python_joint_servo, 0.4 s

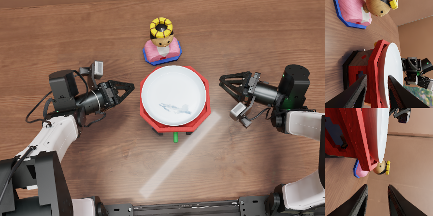R joints -6 98 30 41 -68 -117, 348 -128 133, 46 87 -15, 3 16 99, 29. L joints 6 90 38 4 59 -28, 343 143 132, 44 -83 -35, -13 -45 89, 30. Camera 30 52 850, 33 0 -94, -6 -100 -2
right.servo_j([-0.096, 1.714, 0.532, 0.723, -1.184, -2.045])
right.gripper.move(0.029)
left.servo_j([0.109, 1.563, 0.671, 0.078, 1.035, -0.489])
left.gripper.move(0.030)

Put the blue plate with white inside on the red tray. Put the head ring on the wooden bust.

right.servo_j([-0.106, 2.020, 0.524, 1.223, -1.326, -1.831])
right.gripper.move(0.030)
left.servo_j([0.218, 1.627, 0.526, 0.155, 1.317, -0.503])
